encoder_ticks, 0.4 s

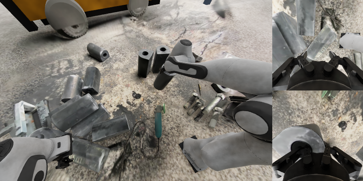R joints 0 8 -4 -115 5 134 133, 627 -424 273, 20 3 -98, 9 99 5, 43. L joints -1 -40 -1 -154 1 112 44, 323 381 294, -4 2 -100, -100 1 4, 85. Camera 211 25 911, 46 -19 -87, -40 -92 -1
2046,2134,1997,740,2104,3573,3560,43,2041,1594,2041,294,2055,3324,2553,85

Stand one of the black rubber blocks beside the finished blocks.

2049,2198,1965,832,2133,3520,3712,3,2041,1594,2041,294,2055,3324,2553,85
